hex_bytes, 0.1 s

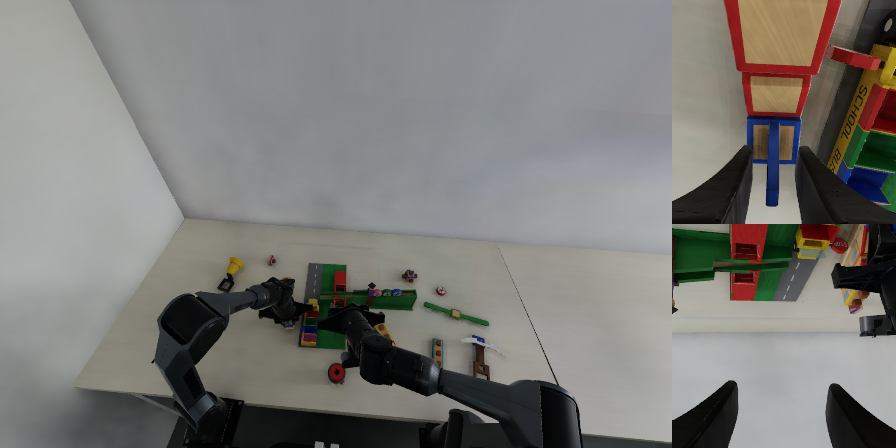R 40 652 322, -23 63 74, -97 -15 -17, 50. L -125 855 376, 1 100 0, 99 -1 13, 25. Camera 906, 2 72 69, 100 -3 0

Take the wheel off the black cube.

8008008008008008007F6800800800800800800BED
